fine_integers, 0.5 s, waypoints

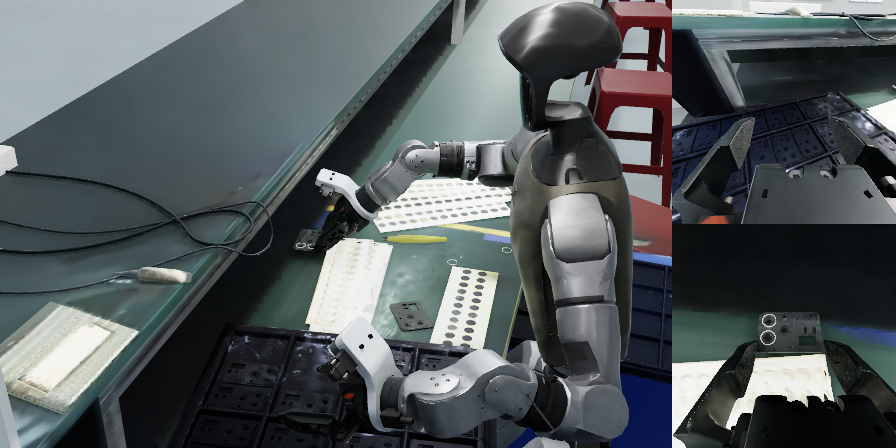R 351 -265 31, 70 -4 -71, -8 -100 -1, 74. L 295 280 152, 88 -36 -31, -37 -93 1, 82. Camera 176 995 764, 10 -87 -49, -99 -12 0
35082,-26530,3066,28904,-1220,11825,7391,29454,27966,15155,23246,-4387,16860,8220

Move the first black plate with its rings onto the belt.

41779,-27964,3319,28597,-1644,12063,6778,29453,27954,15170,23237,-4389,16862,8220
